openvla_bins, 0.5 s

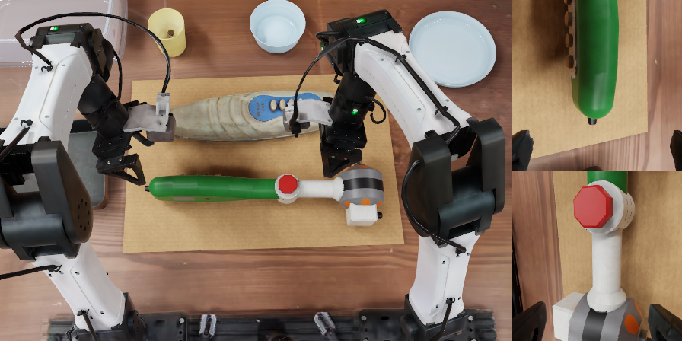R 126 -23 829, -20 68 70, 3 -71 70, 64. L -196 -19 828, 34 61 71, -2 76 -65, 87. Camera 917, -1 -31 -95

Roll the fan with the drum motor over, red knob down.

124 146 163 107 126 125 169 136 152 165 101 127 125 231
